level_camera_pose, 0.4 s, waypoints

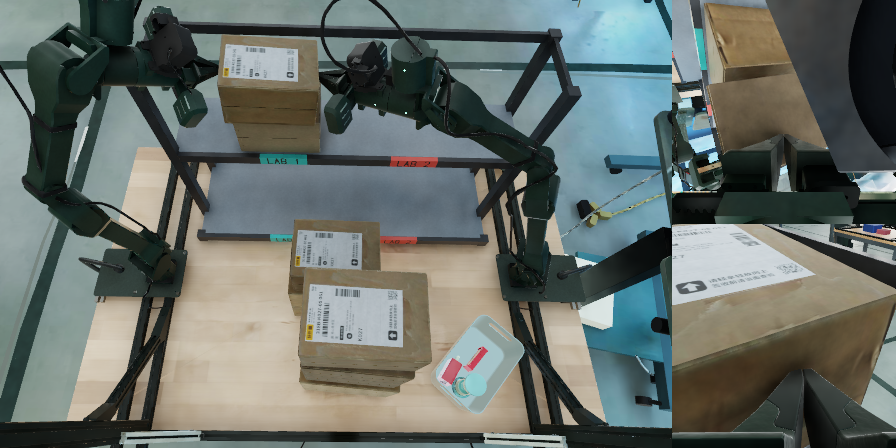R -10 563 562, -86 19 47, 48 -1 88, 0. L -200 539 551, 70 51 50, -37 -35 86, 0. Camera 1028, 2 90 43, 100 -3 0
R498641391414519547548499588000 L450635388570551550463465586000

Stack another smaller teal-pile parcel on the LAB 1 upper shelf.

R496644392414519547547498588000 L450638390568553551463465586000
